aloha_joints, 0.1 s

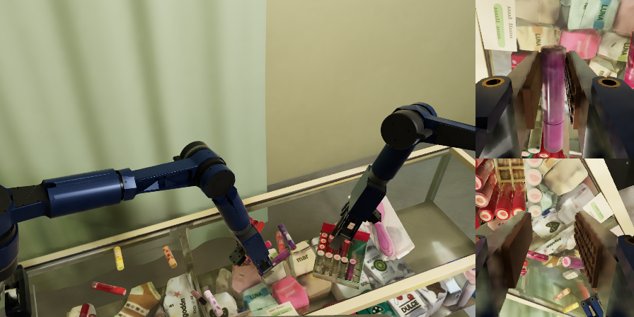R joints 4 47 -79 -61 -67 -24, 503 -188 164, -5 34 -94, -94 31 16, 31. L joints -2 82 -55 77 -59 1, 474 -24 96, 11 -27 -95, 87 49 -4, 15. Camera -120 30 936, 76 0 -65, -1 -100 -2
[-0.033, 1.423, -0.953, 1.352, -1.030, 0.025, 0.20, 0.072, 0.828, -1.386, -1.060, -1.168, -0.426, 0.41]

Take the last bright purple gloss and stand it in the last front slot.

[-0.030, 1.307, -1.069, 1.315, -0.915, 0.145, 0.12, 0.073, 0.791, -1.359, -0.923, -1.126, -0.523, 0.42]
